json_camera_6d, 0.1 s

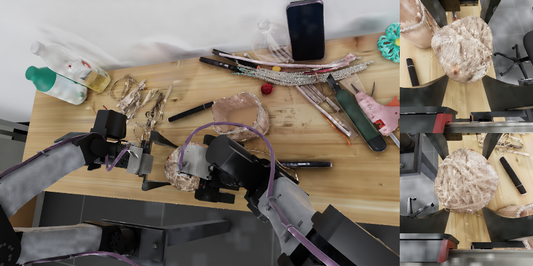R 38 92 714, -55 5 84, 17 -97 17, 86. L -59 83 759, 98 18 6, -17 97 -15, 86. Camera 703, -42 -21 -88
{"right": {"position": [0.038, 0.092, 0.714], "rotation": [-0.822, -0.229, -0.522, 0.165, -0.972, 0.165], "gripper": 0.086}, "left": {"position": [-0.059, 0.083, 0.759], "rotation": [0.088, -0.134, -0.987, -0.167, 0.975, -0.147], "gripper": 0.086}}

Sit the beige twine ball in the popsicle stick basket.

{"right": {"position": [0.032, 0.092, 0.720], "rotation": [-0.821, -0.234, -0.522, 0.173, -0.971, 0.163], "gripper": 0.087}, "left": {"position": [-0.052, 0.086, 0.756], "rotation": [0.085, -0.152, -0.985, -0.167, 0.972, -0.165], "gripper": 0.087}}
